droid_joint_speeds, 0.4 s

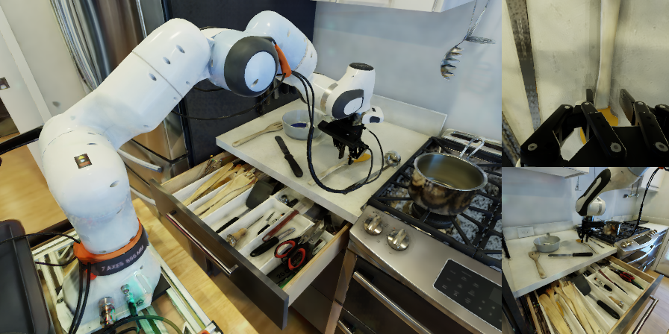R joints -5 55 -1 -74 4 136 -3, 774 -67 31, 13 3 -99, 8 100 4, 39. Camera -50 -505 637, 52 62 -59, 75 -66 -2

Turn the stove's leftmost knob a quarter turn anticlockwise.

[-0.12, -0.69, -0.10, -0.89, 0.34, 0.31, 0.46, 0.43]
